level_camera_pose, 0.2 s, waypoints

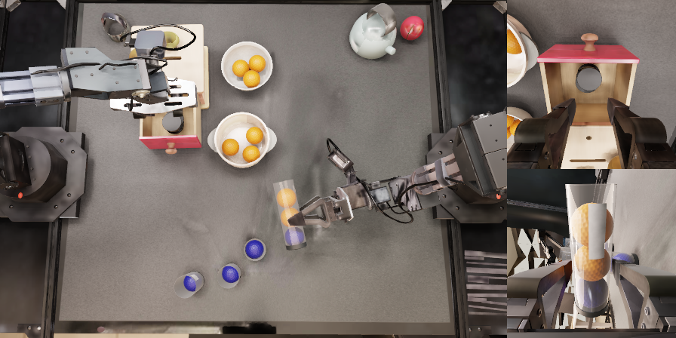R 80 850 54, -97 10 -23, 6 98 17, 41. L -175 818 266, -2 99 13, -100 -2 -5, 36. Camera 943, 0 98 18, 100 0 0
R520712264403510477506598517041 L456705316498599513400498495036

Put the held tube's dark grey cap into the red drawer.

R520712264403510477506598517000 L457703316499599514400500496036
